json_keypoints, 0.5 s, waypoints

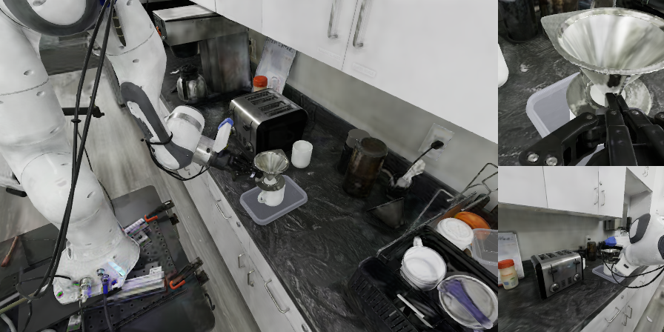R 485 -19 131, 72 -54 -44, -59 -81 2, 3. Camera 142 -536 719, 38 64 -66, 85 -52 -1
{"arm": {"points": [398.7, 45.7, 184.5, 491.8, -9.2, 131.0, 478.1, -27.9, 131.4]}}

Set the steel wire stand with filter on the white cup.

{"arm": {"points": [404.8, 41.5, 188.4, 498.6, -14.1, 137.4, 486.9, -30.3, 137.4]}}
